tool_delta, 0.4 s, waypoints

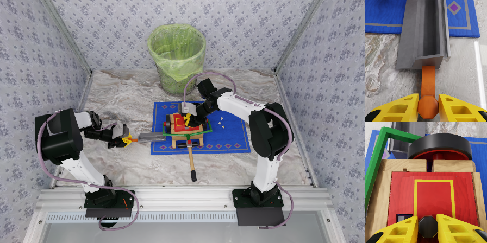R 15 758 442, -65 76 -4, -9 -2 100, 17. L -262 819 375, 77 63 9, 10 1 -99, 17. Camera 853, -1 87 50, 100 1 0

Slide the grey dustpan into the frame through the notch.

R500500500500500500483 L501500507497497494483
